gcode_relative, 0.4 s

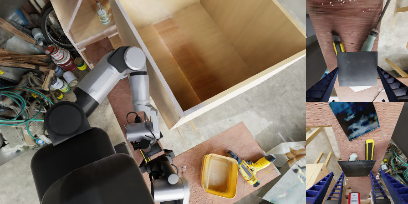R 188 5 108, 1 34 -94, -100 1 0, 103. L 189 70 74, -1 -7 -100, 100 -1 -1, 86. Camera 188 19 985, 13 26 -96, 90 -44 0

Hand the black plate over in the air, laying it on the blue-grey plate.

T1 G91 G1 X-0.2 Y5.6 Z-11.2 A-0.1 B-0.1 C0.1 S103.4
T2 G91 G1 X0.0 Y0.0 Z0.0 A0.0 B0.0 C0.0 S68.5
